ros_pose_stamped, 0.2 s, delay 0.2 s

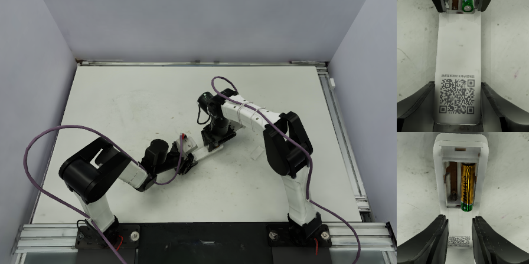R 311 -27 46, 0 0 -100, -85 -52 0, 18. L 274 37 19, 48 -78 -41, -85 -53 1, 37. Camera -159 13 945, 51 0 -86, -1 -100 -1
right_pose: {position: {x: 0.3112, y: -0.0275, z: 0.0462}, orientation: {x: -0.872, y: 0.489, z: 0.002, w: 0.001}}
right_gripper: {position: 0.0182}
left_pose: {position: {x: 0.2742, y: 0.0370, z: 0.0186}, orientation: {x: 0.735, y: -0.404, z: 0.475, w: 0.267}}
left_gripper: {position: 0.0365}

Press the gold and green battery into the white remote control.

right_pose: {position: {x: 0.2998, y: -0.0119, z: 0.0468}, orientation: {x: -0.867, y: 0.498, z: 0.005, w: -0.003}}
right_gripper: {position: 0.0000}
left_pose: {position: {x: 0.2743, y: 0.0370, z: 0.0186}, orientation: {x: 0.735, y: -0.404, z: 0.475, w: 0.267}}
left_gripper: {position: 0.0000}
